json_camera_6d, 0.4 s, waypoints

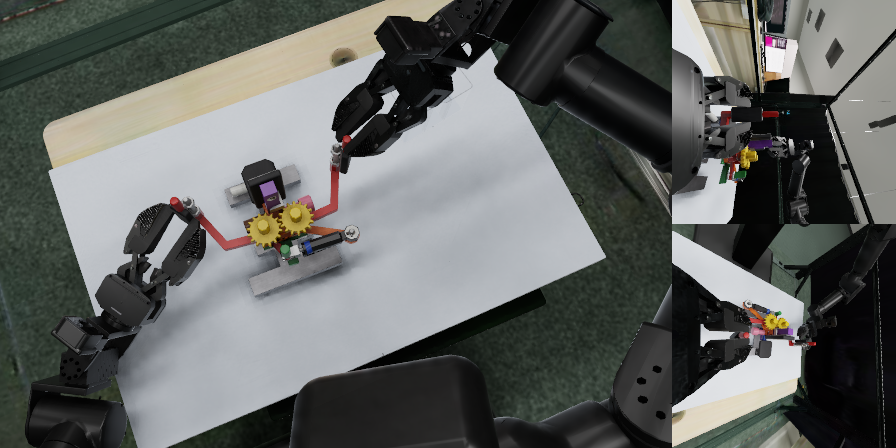R 17 -117 911, -64 54 54, -49 -84 25, 12. L -220 -7 934, 54 -84 -4, 83 53 -16, 29. Camera 1046, 1 -28 -96
{"right": {"position": [0.017, -0.117, 0.911], "rotation": [-0.589, 0.103, -0.801, -0.488, -0.836, 0.251], "gripper": 0.012}, "left": {"position": [-0.220, -0.007, 0.934], "rotation": [-0.151, -0.053, -0.987, 0.831, 0.534, -0.156], "gripper": 0.029}}

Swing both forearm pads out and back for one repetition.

{"right": {"position": [0.024, -0.111, 0.908], "rotation": [-0.586, 0.105, -0.804, -0.493, -0.833, 0.251], "gripper": 0.000}, "left": {"position": [-0.220, 0.002, 0.930], "rotation": [-0.155, -0.051, -0.987, 0.838, 0.523, -0.158], "gripper": 0.000}}
